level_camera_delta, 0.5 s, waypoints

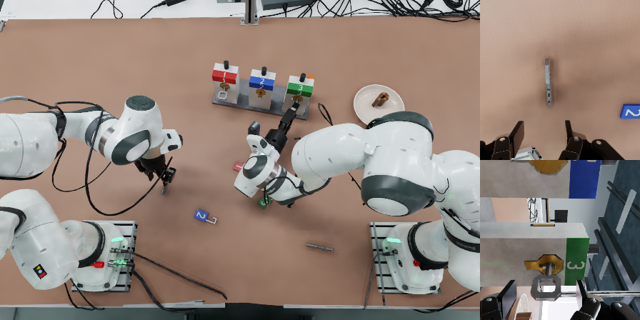R 183 917 497, 53 -3 84, -1 -100 -3, 72. L -296 948 246, -11 95 -30, 93 -1 -36, 52. Camera 1043, -2 95 32, 100 2 0

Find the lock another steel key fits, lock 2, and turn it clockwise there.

R497501501501500501428 L500500500500500500499
